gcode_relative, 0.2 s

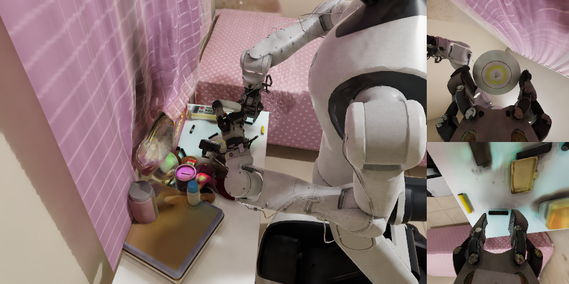R 314 -283 20, 2 21 -98, 99 -10 -1, 48. L 352 -52 263, 42 -80 43, 46 59 66, 95. Camera 174 754 936, 19 -68 -71, -97 -26 -1

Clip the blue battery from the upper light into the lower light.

T1 G91 G1 X0.2 Y0.3 Z15.1 A0.0 B0.0 C0.0 S48.1
T2 G91 G1 X0.0 Y0.0 Z0.0 A0.0 B0.0 C0.0 S60.0
